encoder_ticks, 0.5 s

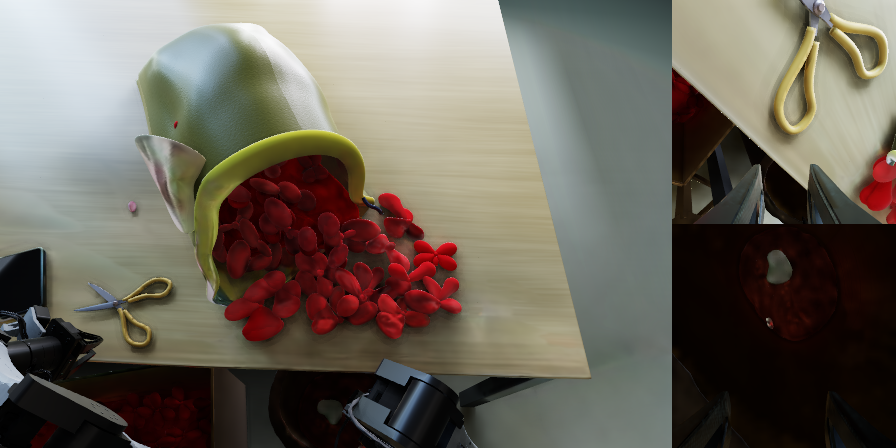R joints 57 134 21 35 1 2, 121 -45 -162, 14 19 -97, 82 -57 1, 52. L joints 63 114 89 -70 25 8, 228 515 100, 35 -25 -90, 75 -51 43, 27. Camera 61 53 916, 48 1 -88, 3 -100 1
2700,3568,2291,2452,2059,2074,52,2759,3346,3066,1255,2334,2139,27

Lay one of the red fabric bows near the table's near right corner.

2702,3008,2311,1883,2064,2094,52,2759,3346,3066,1255,2334,2139,27
